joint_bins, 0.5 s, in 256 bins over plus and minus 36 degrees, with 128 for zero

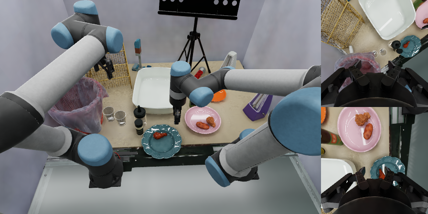R joints -150 -105 137 -122 -90 124, 212 -27 124, 0 1 -100, -100 7 0, 63. L joints -204 -116 115 -89 -90 17, 335 304 305, -1 0 -100, -66 -75 0, 85. Camera -386 72 867, 67 -3 -75, -5 -100 -1

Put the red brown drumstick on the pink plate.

165 162 117 106 128 153 191 128 128 128 128 128 128 255
